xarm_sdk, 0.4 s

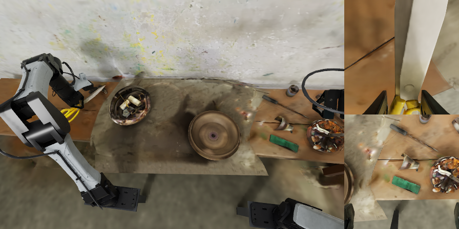R 275 -359 317, 47 -1 -88, 0 -100 1, 98. L 354 531 109, -3 4 -100, -55 -84 -2, 33. Camera 8 16 732, 46 12 -88, 11 -99 -8
right.set_servo_cartesian([274.9, -358.9, 316.6, 179.6, -28.2, 0.2])
right.set_gripper_position(850)
left.set_servo_cartesian([354.0, 530.6, 109.1, -178.7, 2.6, -33.2])
left.set_gripper_position(286)

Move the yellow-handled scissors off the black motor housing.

left.set_servo_cartesian([346.5, 571.7, 57.1, -180.4, 4.4, -40.4])
left.set_gripper_position(0)
